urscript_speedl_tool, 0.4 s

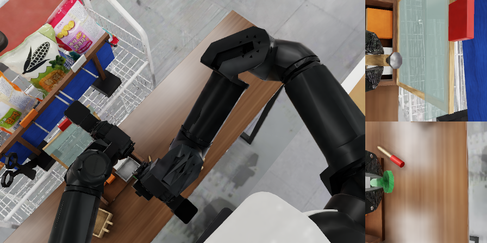R -115 982 212, -25 94 22, -64 1 -77, 14. L -234 955 314, -30 92 24, 64 1 76, 18. Camera 1054, 0 93 38, 100 0 0

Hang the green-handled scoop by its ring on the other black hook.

speedl(in_tool([-0.014, -0.006, 0.004, 0.00, 0.00, 0.00]), a=5) # right
rq_move(255) # right
speedl(in_tool([-0.035, 0.000, -0.018, 0.00, 0.00, 0.00]), a=5) # left
rq_move(255) # left
